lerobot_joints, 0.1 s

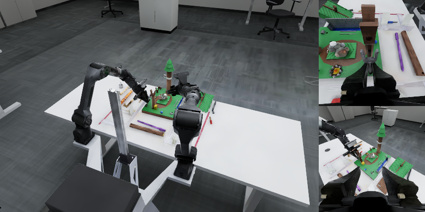R joints 9 68 -43 68 31 -81, 312 -139 279, 64 56 -53, 66 -75 1, 58. L joints -7 120 -78 -55 60 112, 391 89 83, 1 -68 -73, -100 -2 0, 10. Camera -614 -423 926, 72 31 -62, 38 -92 -1
{"right_j1.pos": 9.2, "right_j2.pos": 67.6, "right_j3.pos": -42.7, "right_j4.pos": 67.6, "right_j5.pos": 31.2, "right_j6.pos": -81.3, "right_grip.pos": 58, "left_j1.pos": -6.7, "left_j2.pos": 120.3, "left_j3.pos": -78.5, "left_j4.pos": -55.0, "left_j5.pos": 59.7, "left_j6.pos": 111.7, "left_grip.pos": 10}

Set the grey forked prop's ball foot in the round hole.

{"right_j1.pos": 9.2, "right_j2.pos": 67.6, "right_j3.pos": -42.7, "right_j4.pos": 67.6, "right_j5.pos": 31.2, "right_j6.pos": -81.3, "right_grip.pos": 59, "left_j1.pos": -10.3, "left_j2.pos": 119.6, "left_j3.pos": -80.5, "left_j4.pos": -47.1, "left_j5.pos": 56.4, "left_j6.pos": 103.2, "left_grip.pos": 0}
